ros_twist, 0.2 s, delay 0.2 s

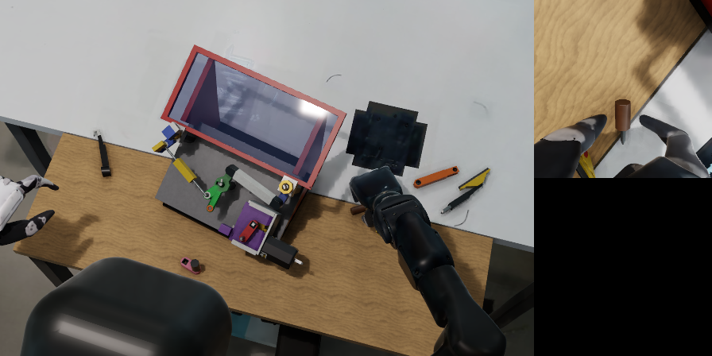R 543 -149 7, -1 2 -100, 79 61 0, 30, tips 2 88 169, 1 139 182, -12 97 120, -32 101 120, -51 103 119. L 312 323 217, 53 -51 -68, 82 8 57, 34, tips -13 107 156, -14 163 161, 5 116 106, 20 117 104, 41 119 105. Camera -16 -147 1315, 39 13 -91, 31 -95 0

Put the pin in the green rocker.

right_twist: {linear: {x: -0.003, y: -0.002, z: -0.007}, angular: {x: 0.00, y: 0.00, z: -0.02}}
right_gripper: {position: 0.015}
right_thumb: {thumb_x: -0.001, thumb_y: 0.008, thumb_z: -0.003}
right_index: {index_x: 0.000, index_y: -0.014, index_z: -0.004}
right_middle: {middle_x: 0.000, middle_y: 0.000, middle_z: 0.000}
right_ring: {ring_x: 0.000, ring_y: 0.000, ring_z: 0.000}
right_little: {little_x: 0.000, little_y: 0.000, little_z: 0.000}
left_twist: {linear: {x: 0.000, y: 0.000, z: 0.000}, angular: {x: 0.00, y: 0.00, z: 0.00}}
left_gripper: {position: 0.040}
left_thumb: {thumb_x: 0.000, thumb_y: 0.000, thumb_z: 0.000}
left_index: {index_x: 0.000, index_y: 0.000, index_z: 0.000}
left_middle: {middle_x: 0.000, middle_y: 0.000, middle_z: 0.000}
left_ring: {ring_x: 0.000, ring_y: 0.000, ring_z: 0.000}
left_little: {little_x: 0.000, little_y: 0.000, little_z: 0.000}
